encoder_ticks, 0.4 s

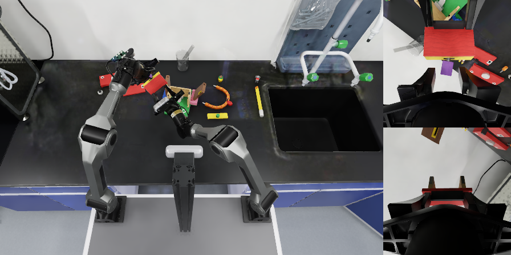R joints 45 132 -81 17 -53 -36, 475 105 193, 85 52 9, -44 79 -43, 58. L joints -16 114 -114 3 60 -52, 507 159 268, 58 -12 -80, -44 79 -44, 39. Camera -199 -12 1038, 50 -2 -87, -1 -100 2
2565,3546,1125,2245,1448,1639,58,1865,3340,750,2078,2726,1453,39

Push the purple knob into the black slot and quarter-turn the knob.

2565,3547,1124,2253,1453,1633,17,1867,3341,751,2081,2724,1451,40
